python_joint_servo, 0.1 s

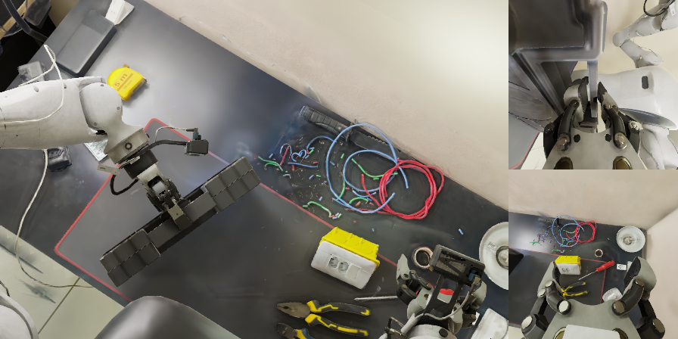R joints -70 -49 83 -136 -56 25 79, 452 -235 257, 80 13 -58, 17 -99 0, 121. L joints 159 32 -129 -91 -75 -37 -68, 300 176 189, -32 -89 -33, -9 -32 94, 12. Camera 201 -38 1208, 23 15 -96, 54 -84 0
right.servo_j([-1.216, -0.858, 1.448, -2.370, -0.980, 0.441, 1.378])
right.gripper.move(0.121)
left.servo_j([2.775, 0.554, -2.249, -1.591, -1.314, -0.649, -1.193])
left.gripper.move(0.012)

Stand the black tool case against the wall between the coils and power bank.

left.servo_j([2.768, 0.478, -2.259, -1.604, -1.392, -0.641, -1.143])
left.gripper.move(0.000)
